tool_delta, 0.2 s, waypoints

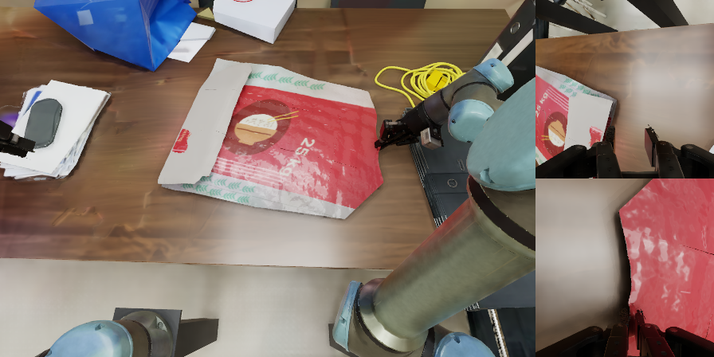R 321 717 452, -47 88 2, -88 -47 5, 9. L -519 497 311, 57 82 3, -82 58 -5, 34. Camera 750, -1 90 43, 100 2 0

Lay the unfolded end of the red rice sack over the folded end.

R500504491502501500491 L500500500500500500499
